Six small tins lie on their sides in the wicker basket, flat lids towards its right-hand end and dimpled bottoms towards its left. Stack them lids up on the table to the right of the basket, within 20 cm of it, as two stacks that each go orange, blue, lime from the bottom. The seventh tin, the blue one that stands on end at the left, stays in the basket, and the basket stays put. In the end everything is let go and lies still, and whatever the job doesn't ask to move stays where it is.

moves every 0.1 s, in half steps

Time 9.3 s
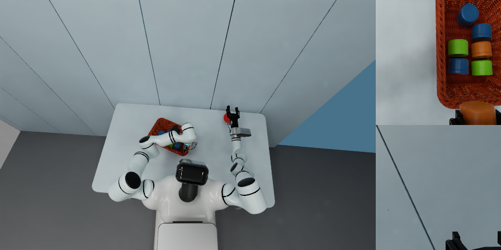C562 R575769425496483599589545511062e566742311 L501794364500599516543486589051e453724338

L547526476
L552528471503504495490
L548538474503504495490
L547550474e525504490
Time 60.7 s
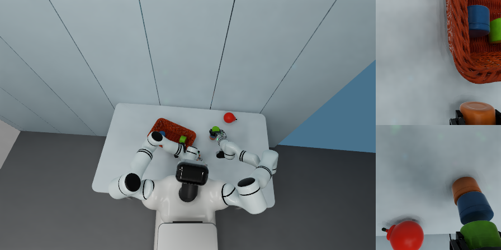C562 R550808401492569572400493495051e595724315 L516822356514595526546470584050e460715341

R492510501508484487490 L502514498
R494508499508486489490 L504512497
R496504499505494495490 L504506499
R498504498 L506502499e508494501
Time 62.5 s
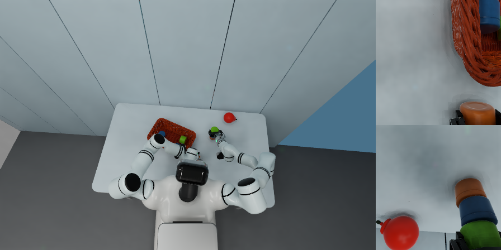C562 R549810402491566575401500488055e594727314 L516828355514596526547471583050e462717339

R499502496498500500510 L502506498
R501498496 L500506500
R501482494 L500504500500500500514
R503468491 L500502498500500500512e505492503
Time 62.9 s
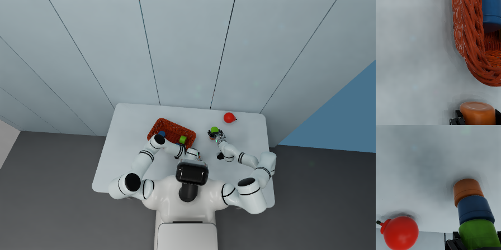C562 R548809401491567574401499488061e595725314 L516829355514596526546471584055e462718339

R503446491 L500500500500500500510e505488505
R504432489 L502496500
R505448493 L500496502
R506468487495510509500 L495482497
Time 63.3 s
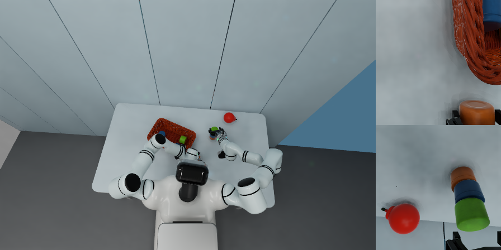C562 R549798399491567574401498489061e599719315 L516828354514596525547471584061e462716340

R506480477487522520500 L491468493
R501486469483526523500 L491446497
R505492467485524521500 L490432502
R500496476490516514500 L493448505
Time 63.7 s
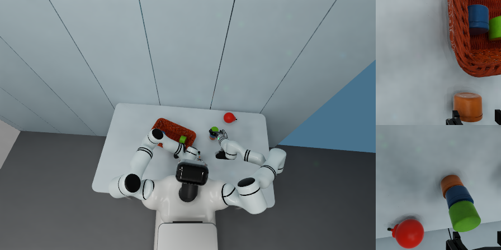C562 R549795394492572569402483506061e601717314 L516818353515596525547471583061e460710343

R502500473488516514500 L487450508
R501500469487522518500 L483438507
R500500474490516516500 L485446508
R500504474488516514500 L474450512
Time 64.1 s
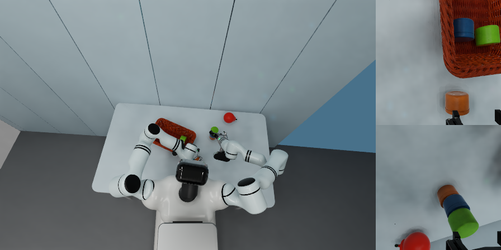C562 R549795389492576564406473520061e602717313 L514807353515596525547471583061e457702346

R499504470487520518500 L461444510
R498500474488516516500 L464450516
R500504474488514514500 L454458517
R500502476490516514500 L443458513
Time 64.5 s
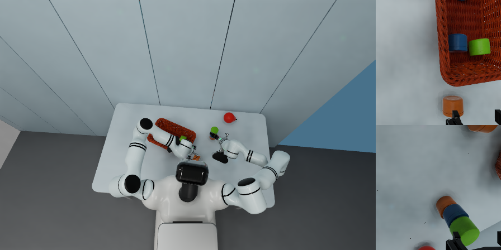C562 R548795384490580559413465534061e603717312 L507797355515596525547471583061e450695349

R498504472488518514500 L434456519
R497504480491512509500 L456470515
R493504481492510511500 L452478514
R494504475490514514500 L439476512
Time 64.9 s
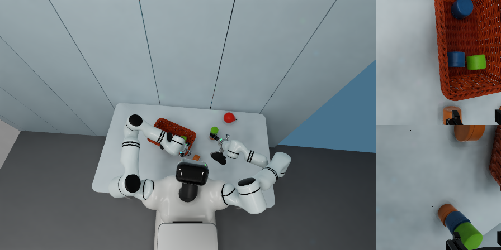C562 R547796381489583555420460545061e604718310 L497791357515596526548470583061e440689349

R494504473488516516500 L428472518
R497504480492510511500 L451480512
R497506480492512511500 L451484512e445486488
R494504477490516514500 L441484509e432482482
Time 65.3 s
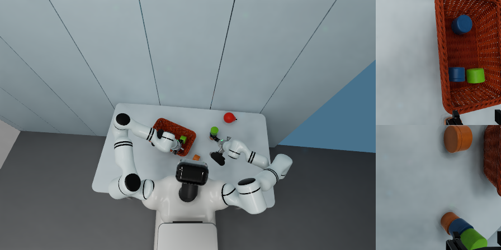C562 R547796377487585551429456555061e604719308 L486786360515595526548470583061e428684348

R492506473488516516500 L424482516
R493504481491510509500 L449488510
R495504481493510509500 L449490510
R490504477490514514500 L441490509
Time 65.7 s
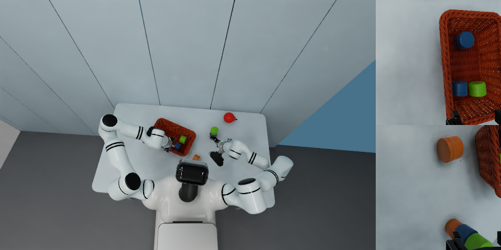C562 R546797373484586548438454564061e605720307 L475784362515595526548470583061e417680343

R490508473489518518500 L424488516
R493506481492512511500 L449492508
R491506479492510511500 L447494509
R488504478490514514500 L440492508
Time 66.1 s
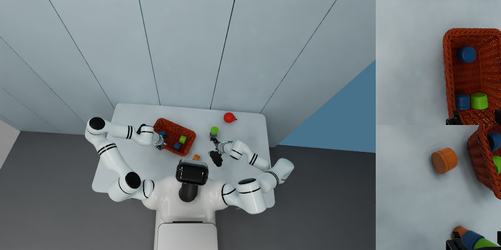C562 R544798370481588544450452572061e605721304 L464782365515595526548470582061e407675337

R488506474488516516500 L421492515
R491504481492510511500 L449494508
R491506481492512511500 L447496511
R488506476489518518500 L441496509
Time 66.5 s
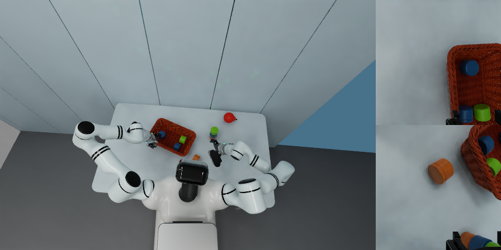C562 R543798366477588541462453580061e605723301 L452780367515595526549470582061e400671330

R486508474489516518500 L431496513
R485508472487520518500 L433496513
R481510469485524523500 L431496513
R486508476490514516500 L451498508
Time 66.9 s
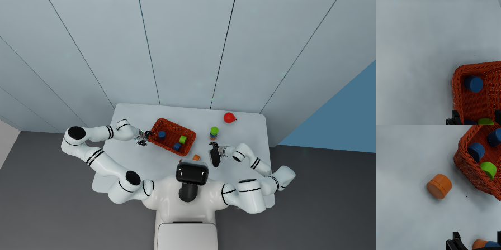C562 R540800362471588537480456588061e606725297 L439780370514596526548471583061e395667323

R486508474488516516500e503504481 L455498507
R481508473485524523500e502506477 L449498510
R479510467484526525500 L439498512
R481512469482526525500 L447498511
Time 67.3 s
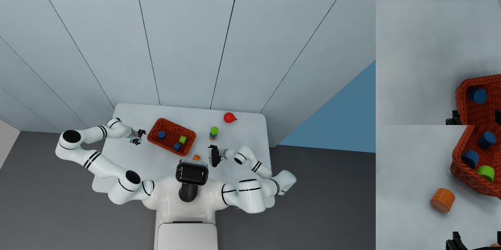C562 R537802356464587534501464593061e606727292 L429779372514596526549471582061e392666318

R479514469482528527500 L453498510e482508479
R479514473482528527500 L455498509e485510480
R479512473482528525500 L457504499
R485508480484528525500 L463504498
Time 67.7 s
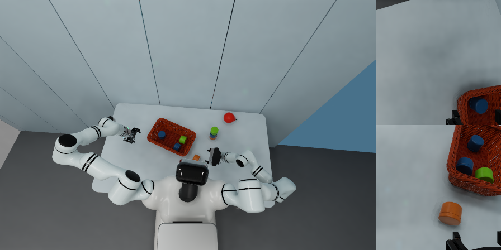C562 R533804352455583532525478594061e605730285 L421779374514595526548470583061e389667315

R490506485490516516500 L480502499
R492506489488518516500 L482502499
R488504490487522520500 L482500501
R492504491490516516500 L484500501
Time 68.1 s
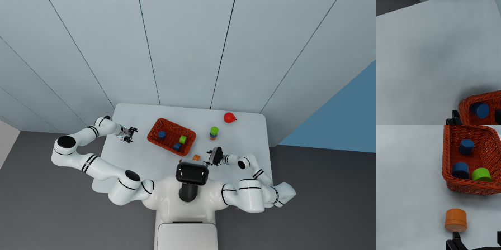C562 R531805350449580532539489591061e604731280 L417779375514595526548470583061e389668314

R494504489490516516500 L488502498
R492502491489518518500 L488502498
R492504491488518516500 L488502498
R495502495493510509500 L490502500
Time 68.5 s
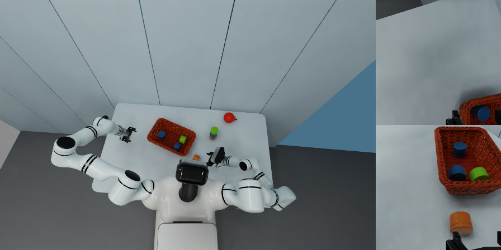C562 R530805348445577532549499587061e603732276 L415779376514595526547470583061e388668313

R497500496 L488500500
L489500498
L495502497
L499502496
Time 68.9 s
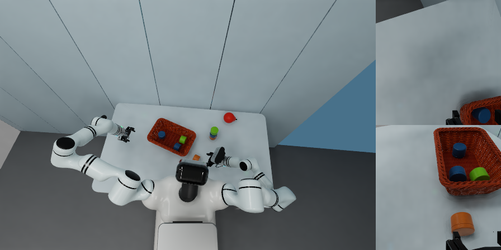C562 R530805348444577532550500587061e603732276 L413779376514595526547470583061e388669313

hold
hold
hold
R482522511
R465544522
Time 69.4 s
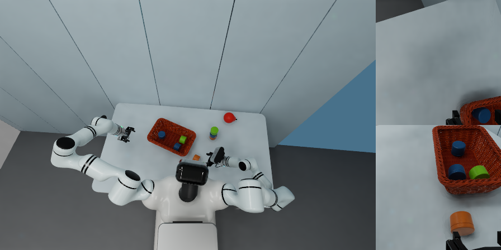C562 R529809349445577532550500586061e601734277 L413779376514596526547470583061e388669313

R455542523
R452540528
R450546528
R457536521
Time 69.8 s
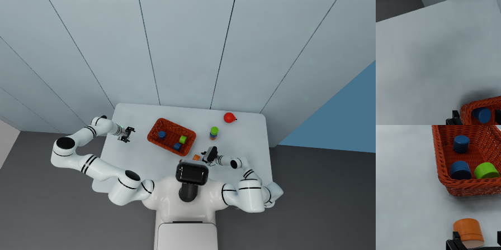C562 R521818354445577532551500586061e594740283 L413779376514596526547471583061e388669313

R466530516
R472534513
R477536508
R481530507
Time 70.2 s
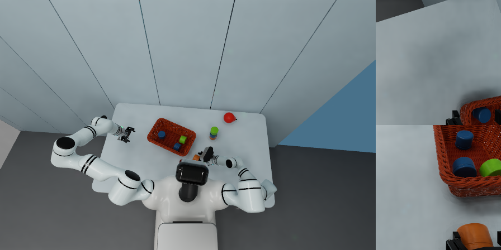C562 R517825356445577532550500586061e589743286 L413779376514596526547471583061e388669313

R488526504
R492522499
R494514499
R494508499
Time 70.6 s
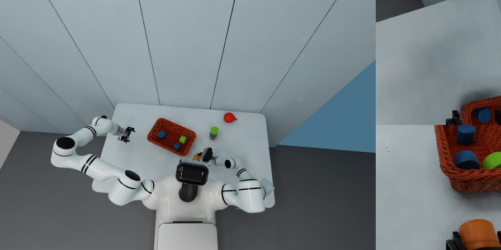C562 R517829356444577532550500586061e587744287 L413779376514596526547471583061e388669313

R494502501500500500460
R496500499500500500460
R496498501502500500460
R496498501500500500460
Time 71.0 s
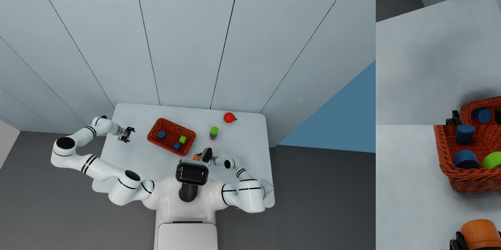C562 R516830356445577533551500586051e587744287 L413779376514596526547471583061e388669313

R496482499500500500460
R496464499
R498434500
R502416500
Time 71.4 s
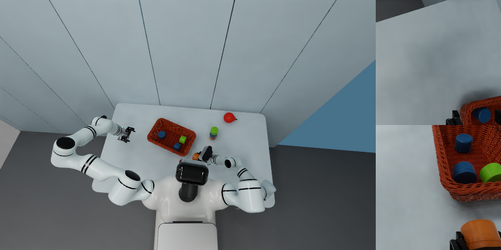C562 R515820356445577533551501586051e589743286 L413779376514596526547471583061e388669313

R502444500
R504484499e513492504
R505504495e509494505
hold
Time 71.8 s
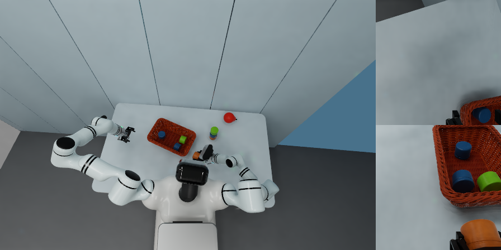C562 R516816356445577533551500586051e591741286 L413779376514596526547471583061e388669313

hold
hold
hold
R504498510507488491490
R511498517515476479490
